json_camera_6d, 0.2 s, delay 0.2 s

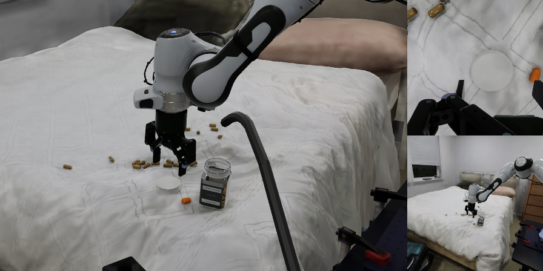R -86 81 1367, -7 88 47, 76 35 -54, 83. Camera 687, 0 -92 -39
{"arm": {"position": [-0.086, 0.081, 1.367], "rotation": [0.643, -0.322, 0.695, 0.763, 0.348, -0.545], "gripper": 0.083}}

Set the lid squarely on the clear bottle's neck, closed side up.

{"arm": {"position": [-0.088, 0.109, 1.386], "rotation": [0.643, -0.334, 0.689, 0.764, 0.339, -0.548], "gripper": 0.083}}
